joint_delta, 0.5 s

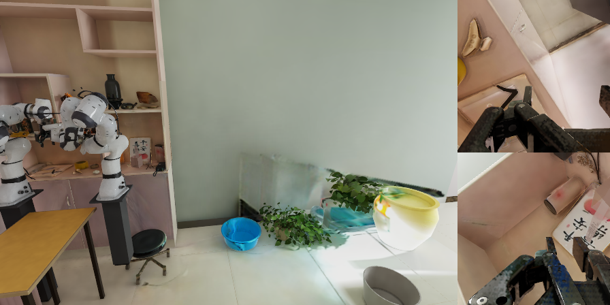R joints 27 -49 53 -168 -32 101 64, 245 -204 310, 64 -71 -30, 27 57 -78, 26. L joints 17 -73 -39 -162 -28 98 -60, 238 213 291, 6 16 -98, -89 46 2, 72. Camera -1484 -930 711, 95 -12 -29, -12 -99 0

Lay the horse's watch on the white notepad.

R765344437494476365250504 L551534665605566422577494
